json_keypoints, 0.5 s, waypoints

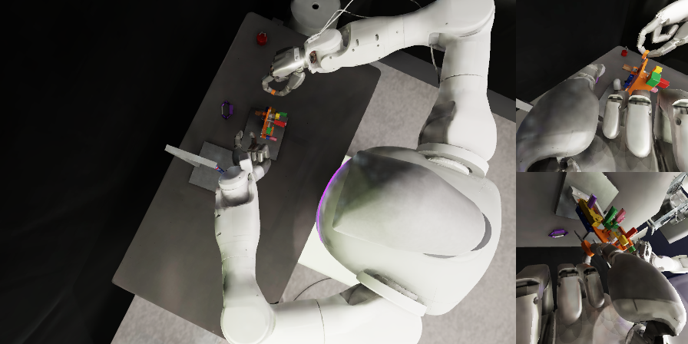R 457 -229 184, 8 56 -82, -99 9 -4, 7, tips -46 -80 194, -45 -92 194, -29 -70 100, -9 -76 95, 8 -85 85. L 471 -62 202, 55 -83 -5, -66 -40 -64, 30, tips -47 77 194, -44 115 194, -23 78 97, -4 79 90, 17 85 83. Camera 347 107 1089, 4 -9 -100, -90 -44 0
{"right": {"points": [446.5, -296.5, 282.5, 470.0, -230.6, 184.1, 443.3, -228.1, 183.1], "thumb": [-46.1, -80.1, 193.6], "index": [-44.8, -92.4, 193.6], "middle": [-29.2, -70.3, 100.1], "ring": [-9.1, -75.6, 95.2], "little": [8.5, -85.0, 84.8]}, "left": {"points": [404.8, 37.7, 208.1, 454.8, -72.0, 186.0, 487.6, -52.1, 218.0], "thumb": [-46.5, 77.4, 194.4], "index": [-44.2, 114.6, 194.0], "middle": [-23.4, 77.7, 97.2], "ring": [-3.7, 78.7, 90.5], "little": [16.5, 85.3, 83.2]}}

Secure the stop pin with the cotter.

{"right": {"points": [427.4, -274.7, 365.8, 451.3, -177.7, 298.6, 431.5, -175.7, 297.4], "thumb": [-46.0, -80.2, 193.5]}, "left": {"points": [404.9, 37.5, 208.1, 454.3, -72.6, 185.3, 488.3, -52.1, 218.5], "thumb": [-46.0, 78.5, 194.0], "index": [-43.6, 113.0, 193.5], "middle": [-23.5, 77.7, 97.1]}}
